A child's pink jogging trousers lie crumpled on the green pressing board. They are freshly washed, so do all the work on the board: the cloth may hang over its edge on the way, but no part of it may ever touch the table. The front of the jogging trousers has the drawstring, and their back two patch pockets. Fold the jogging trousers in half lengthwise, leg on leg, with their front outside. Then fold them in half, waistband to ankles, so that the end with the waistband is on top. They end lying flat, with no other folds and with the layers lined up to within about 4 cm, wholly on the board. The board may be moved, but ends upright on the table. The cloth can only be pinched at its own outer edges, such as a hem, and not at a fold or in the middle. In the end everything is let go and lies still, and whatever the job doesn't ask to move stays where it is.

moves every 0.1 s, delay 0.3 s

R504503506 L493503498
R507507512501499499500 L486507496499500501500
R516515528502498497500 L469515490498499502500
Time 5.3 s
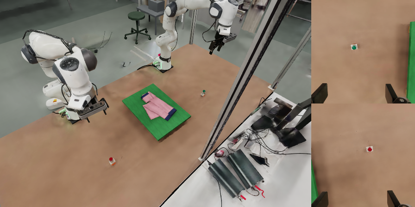C549 R419688381503600500417502444087e334637466 L607687538492600497422492438088e538639631

R521521538503498496500 L457521488497498502500
R527526547503498496500 L447527485497498502500
R529527548503498496500 L444528484496498502500
R528527548503497496500 L445528484496498503500
R527527548503497495500 L445528484496498503500
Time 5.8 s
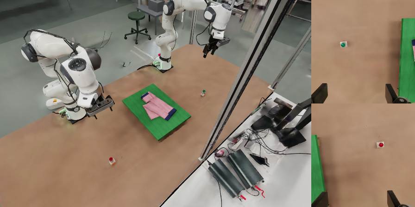C549 R426695394506600504419507442087e332637469 L592694534489599495423488437088e533638634

R528527549503498495500 L445528484496498503500
R528527549503498495500 L445528484496498502500
R529527548504497496500 L445528484496498502500
R529527547504497496500 L445527484496498503500
R529527547504497496500 L445528484496498503500
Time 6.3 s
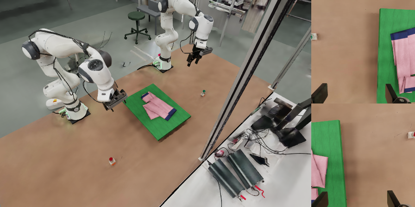C549 R441709419513599510423517438087e330636475 L563709524484598489426480436088e524636641

R530527548503498495500 L446528484497498503500
R527525545503498496500 L448525484497498502500
R525524542503498496500 L453523484497498502500
R518516528503498497500 L468516489497498502500
R512510517 L480511493
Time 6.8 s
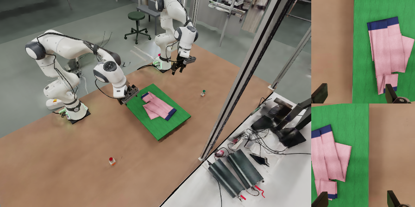C549 R457724448520596518429527435087e333637476 L531724515479596482429472435088e520636642

R504502506 L495503497
R502500503 L498500499
hold
hold
hold
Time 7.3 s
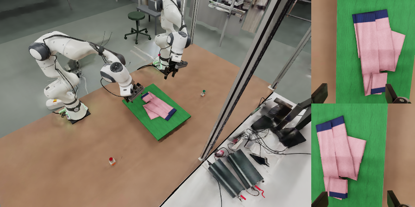C549 R462729456522595521431530435087e336637476 L521729512478595479431470435088e519636640

hold
L501504494501495501500
L501508488502491501500
L501519473504480501489
L501526462506471501489
L502532454508466501482
L503533452509463501491
L504531451509462501483
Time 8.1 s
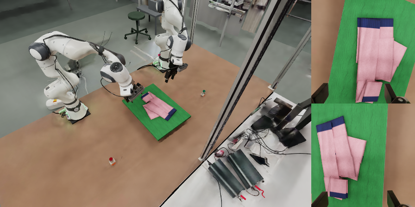C549 R462729456522595521431531435087e336637476 L522734505480596479448471419081e522638633

L502532450508461501491
L503533450509462501483
L504532452509463501491
L504530452509463501483
L504530451509463501491
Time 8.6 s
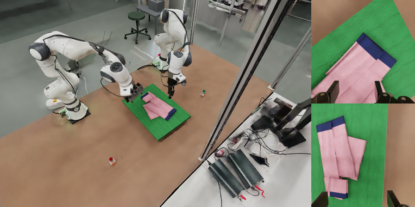C549 R462729456522595521431531435087e336637476 L523752481490598484516485402058e530650605

L502532456509464501482
L502532460508466501487
L500538476504481501492
L499542488501496500500
L499532498
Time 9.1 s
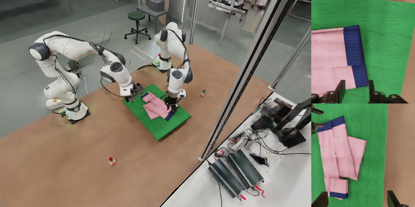C549 R462729456522595521431531435087e336637476 L525770458495600494576500435037e528676580

L499516499
L499505500
L499506501
L500506500
L500504500
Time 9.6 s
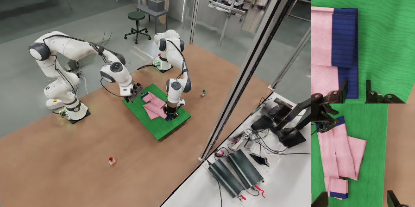C549 R462729456522595521431531435087e336637476 L524785453495600496582502443031e527691573

L500504501
L500503501
L500503501
L500503501
L500503501
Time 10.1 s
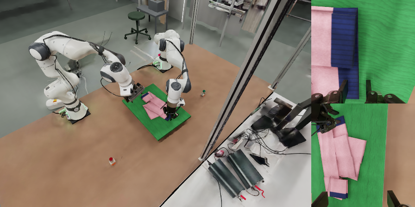C549 R462729456522595521431531435087e336637476 L524786453495600496582502443031e527691573

L500503501
L500503501
L500503501
L500503501
L500503501
L500503501
L500499501
L500496500
L501496500500500500469
L501497501501500500469
L500498501501500500471
L500498500500500500481
L500499499500500500488
L500498499500500500488
L499498500500500501488
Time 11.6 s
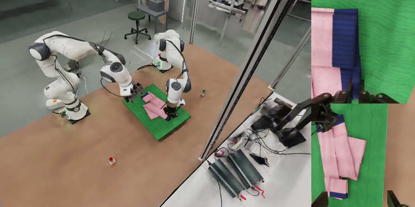C549 R462729456522595521431531435087e336637476 L524785454495600497582502443012e527691573

hold
hold
hold
hold
hold
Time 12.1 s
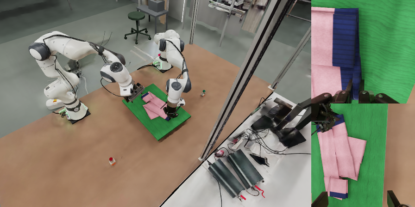C549 R462729456522595521431531435087e335637476 L524785453494600496582503443012e527690573

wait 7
R499497502500499498500 L498494502499502500490
R497493504501498497500 L496488504497504500490
R493485508501496494500 L492474510495507500490
R491479510501494491500 L489465515493509500490
R489476513502493490492 L486459518492510501490
R488477513502493490492 L485459519491511501490
R489477513502492490490 L482455521489522502490
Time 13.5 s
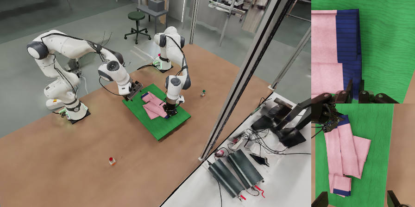C549 R460723459529593524438537431087e330637479 L521775456493599490576498435012e527678579

R488476513502493490500 L480450524486532501490
R488476514502493490493 L480446526486535502490
R489476513502492490500 L481447525486536502490
R489477513502492490493 L485445519489537499490
R489476512502493490500 L491440516491537496490
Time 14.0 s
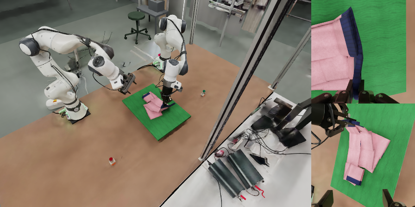C549 R455710466542585531456549425075e316638486 L511749466484595473539481410012e528656597

R488476513502493490494 L494437516493537495490
R488476514502492490500 L497436516493538495490
R489476513502492490493 L499442518493538494490
R489476513502493490500 L497444520492537494490
R488476514502493490493 L495444523492536495490
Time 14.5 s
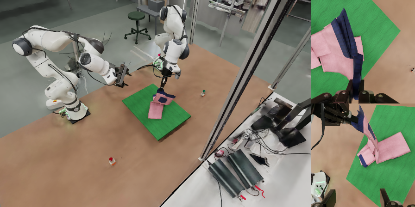C549 R450699471552576539475558422067e304640489 L506721475472592472476466409012e529645612

R488476514502493490500 L496444525492536495490
R489477513502492490493 L497442526493533496490
R490477512502492490500 L497441526494528498490
R490479511502493491495 L497445524495525498490
R491480511501494492500 L498450522495523498490
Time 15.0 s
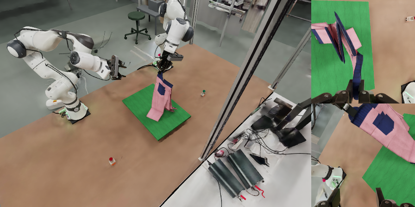C549 R444685478559564549497563422057e293644490 L504691486467592479421461452012e527641620

R492484510501495493500 L498459517495519499490
R493486508501496494500 L499465515496517499490
R494490505501497496500 L499472512497513499490
R496491505501497497500 L499477509498510499490
R498494504500498498500 L499485505499507500490
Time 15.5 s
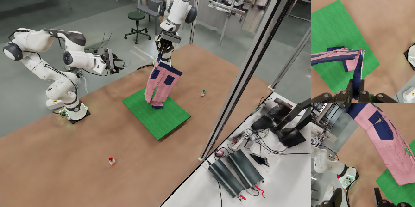C549 R439674484563552558516564425052e286647489 L502664499464592485407463497012e526641621

R499496502500498499500 L499491503500505500490
R499498501 L500496500
L500498500
hold
hold
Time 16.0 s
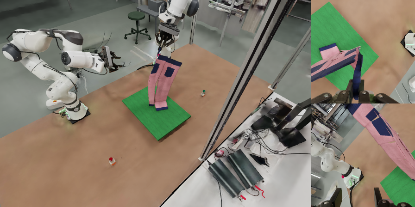C549 R437671485563549560521564426052e284647488 L501657502463592487407464509012e527642619

hold
hold
hold
hold
hold
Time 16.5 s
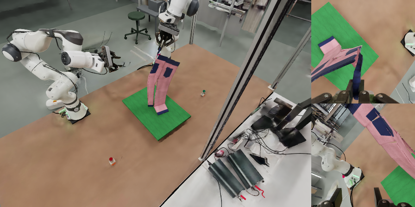C549 R437671485563550560521564426052e284647488 L501657502463592487407464509012e527642619

hold
hold
hold
hold
hold
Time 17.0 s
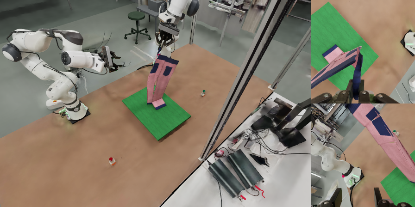C549 R438671485562550560521563426052e285647488 L501657502463592487407464509012e527642618

hold
hold
hold
hold
hold
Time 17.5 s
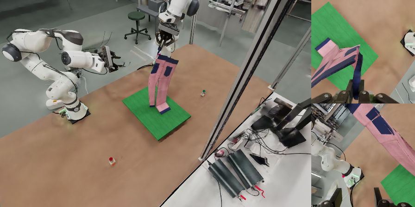C549 R438671485562550560521564426052e285647488 L501657502463592487407464509012e527642618

hold
hold
hold
hold
hold
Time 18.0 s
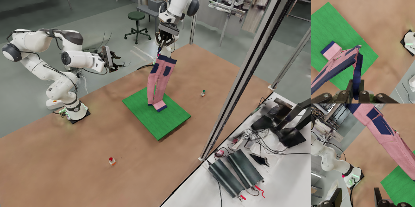C549 R438671485562550560521564426052e285647488 L501657502463592487407464509012e527642618

hold
hold
hold
hold
hold
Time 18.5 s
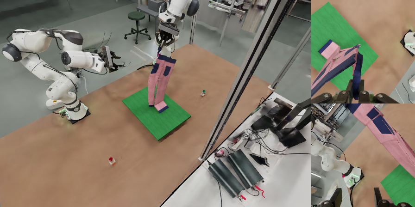C549 R438671485562550560521564426052e285647488 L501657502463592487407464509012e527642618

hold
hold
hold
hold
hold
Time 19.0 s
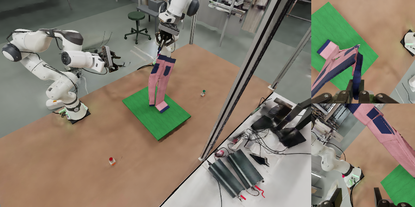C549 R438671485562550560521564426052e285647488 L501657502463592487407464509012e527642618

hold
hold
hold
hold
hold
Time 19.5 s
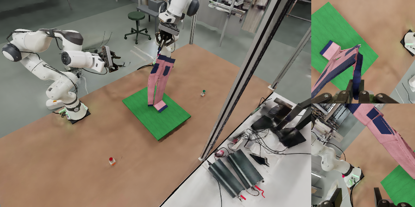C549 R438671485562550560521564426052e285647488 L501657502463592487407464509012e527642618

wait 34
R498498498 L501500500498503496490
R496497496 L501500500496506493490
R491493492 L501499500492513483490
R487491489 L502499500488520476490
R486491485 L500499499486523470490
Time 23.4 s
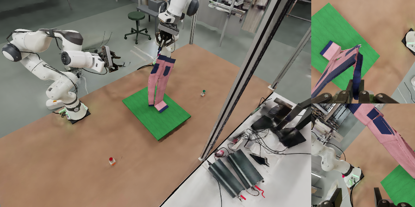C549 R437671485562550560521564426052e284647488 L502657502466593487406467513012e527642619

R488495484 L502501498485524469490
R495504481500501500494 L502502497491527470490
R499510479500500500494 L501502497497528472490
R506520476500500500491 L499500494503528474490
R511525474 L499499493506529474490
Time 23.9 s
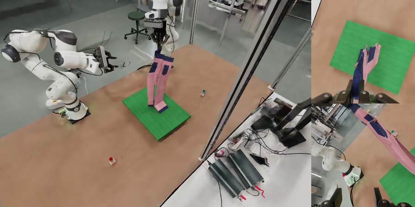C549 R432668477563550560521564426051e284648487 L501656502507595471421523556012e519639626

R514528473499500500493 L496498494507529474490
R515528474 L496498494506528474490
R515525478500500499494 L497498495506528474490
R515523483 L497499495506528474490
R518521496 L500499496502516485490
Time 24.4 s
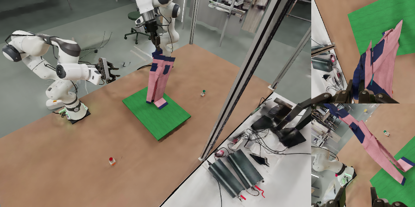C549 R436680465562551560520563425040e290644484 L500656499533589469472540587012e516639625

R522521505 L502499499499503496490
R528522518 L503498500
R530524525
R534525532
R537527533
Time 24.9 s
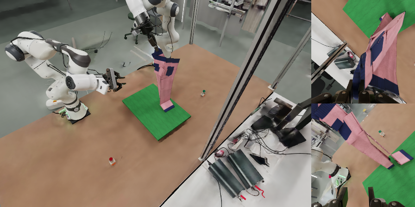C549 R447693463562550560520564426035e303639479 L499656497546580462510538592012e514639628

R539529533
R540529533
R534524528 L501499500499495502490
R528519523 L501500501497490505490
R514508510 L502500502494480512490
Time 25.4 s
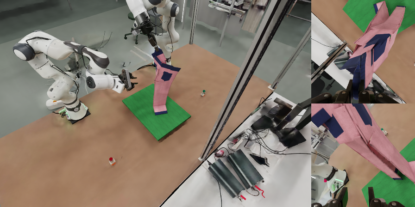C549 R463707479562550560521564426035e315637476 L499656497546580462510537592012e514639627

R505501502 L502500503491472516490
R499497498 L503500504491469518490
R498497499 L501501503491469518490
R491490500 L501501503494472520490
R483481499 L501500504497474523490
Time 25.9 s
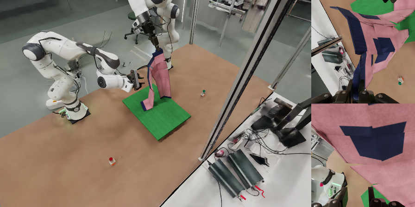C549 R473713487562550560520563425035e325636475 L500656499543585469471546584012e515640623

R477474499 L502500503498475525490
R477476499 L502500502499475524490
R476476499 L500500503500478523490
R474472499 L499500503501480523490
R468464499500500500506 L501500502503484522490
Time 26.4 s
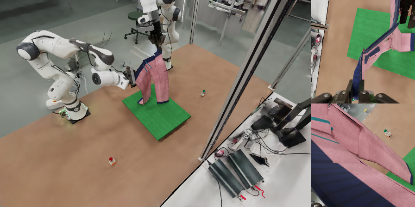C549 R465704487563550560521563425035e314637477 L502656500517596478415525547012e519642618

R464461499500500500506 L500500502504489521490
R465463498500500501507 L498500502505491519490
R468466498 L499500501504491517490
R475472499500500501505 L499499501504493514490
R478475499 L498500501503494512490
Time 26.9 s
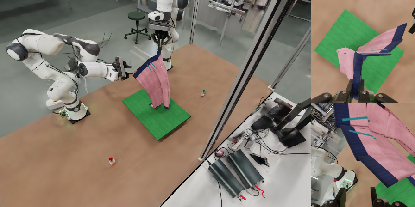C549 R451687486563549560521563426041e298641481 L502657501487598484403491523012e524642617

R483481499 L499500501502495510490
R485485499 L499500501502495508490
R491491499 L500500501501497505490
R494494499 L499499500500498503490
R498498499
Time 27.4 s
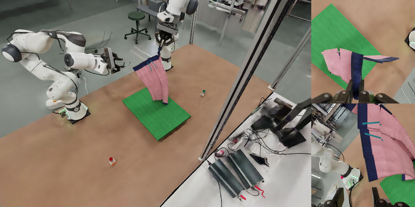C549 R439673486563550560521564426046e286646486 L502656502465593487406466510012e527642617

hold
hold
hold
hold
hold
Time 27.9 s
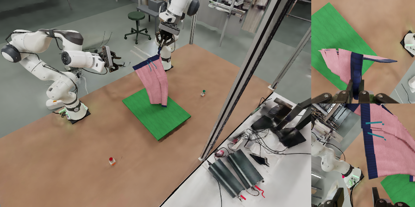C549 R438671485563550560521564426046e284647486 L502656502463592487407464508012e528642618

hold
hold
hold
hold
hold
